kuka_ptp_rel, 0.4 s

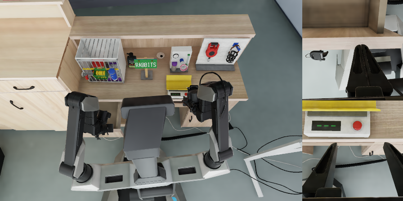R joints 16 122 -13 -75 -17 11, 347 -279 110, 76 -7 -65, -9 -100 0, 60. L joints -24 135 -14 -55 9 -17, 235 234 9, 32 -4 -95, -8 -100 1, 0. Camera -109 -16 997, 46 -3 -89, -10 -100 -2

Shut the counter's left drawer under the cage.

R: GRIP(59.9)
L: PTP_REL {A1 -2.62, A2 17.38, A3 3.53, A4 -18.97, A5 0.32, A6 -2.50}
